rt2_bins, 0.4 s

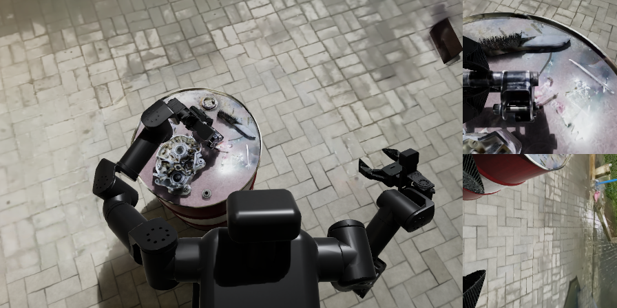R 376 -446 212, 76 30 -57, 37 -93 1, 95. L 538 156 109, 18 -31 -93, -66 66 -35, 20. Camera -19 53 1298, 34 0 -94, -1 -100 -1

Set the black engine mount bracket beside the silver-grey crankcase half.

0 128 128 128 128 128 128 0 85 103 113 128 128 57 255
